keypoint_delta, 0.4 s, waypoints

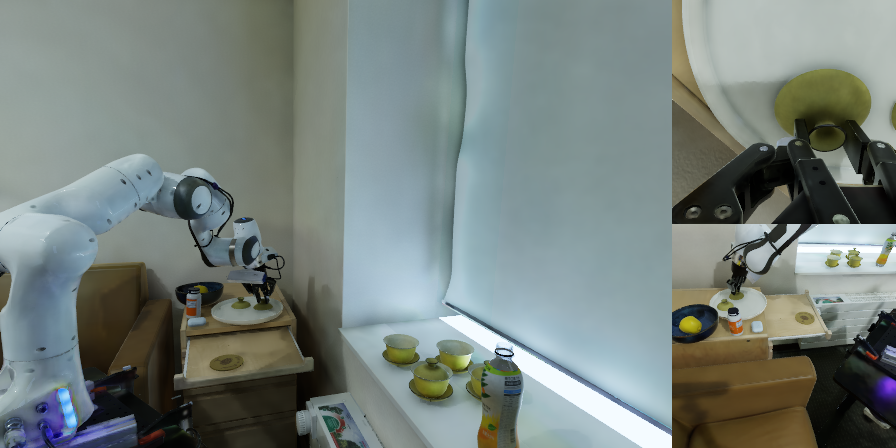R -285 480 1472, 10 94 33, -95 -1 31, 28. Camera 558, 0 13 99, 100 1 0

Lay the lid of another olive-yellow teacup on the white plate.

R501501501474499507528500490
